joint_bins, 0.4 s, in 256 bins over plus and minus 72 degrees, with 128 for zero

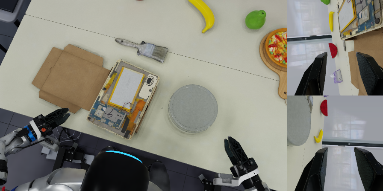R joints 51 -76 -39 -2 -29 -56 -31, 211 -247 191, 78 62 -9, 7 6 100, 36. L joints 49 65 40 -2 44 -61 25, 180 243 125, 75 -63 -23, -18 14 -97, 40. Camera 78 -35 924, 26 7 -96, 25 -97 0

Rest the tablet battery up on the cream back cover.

128 128 128 128 128 128 128 112 128 127 128 127 128 128 127 125
